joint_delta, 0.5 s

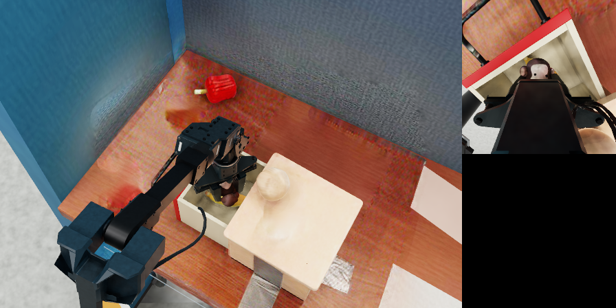R joints 10 16 13 0 63 -51, 327 53 71, 0 0 -100, 88 -47 0, 29. Camera 4 -193 879, 40 30 -87, 59 -81 0

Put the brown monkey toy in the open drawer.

R501522511494474505493
